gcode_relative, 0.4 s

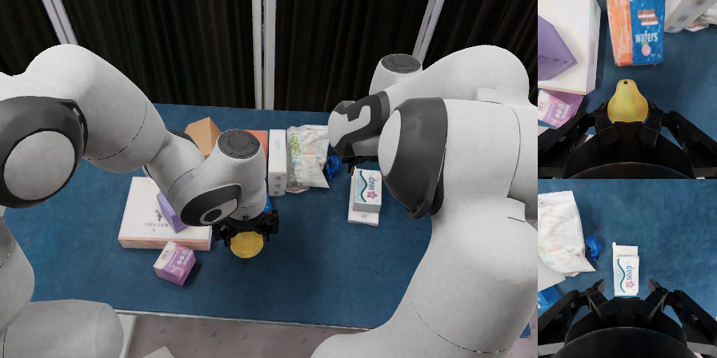R 549 -234 98, 0 -1 -100, -1 -100 1, 85. L 351 25 65, 0 0 -100, 28 -96 0, 67. Camera -150 -105 1007, 58 9 -81, 15 -99 -1

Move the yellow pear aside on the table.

T1 G91 G1 X0.1 Y0.0 Z26.2 A0.0 B0.0 C0.0 S84.7
T2 G91 G1 X0.6 Y-0.2 Z43.2 A0.0 B0.0 C0.0 S45.0
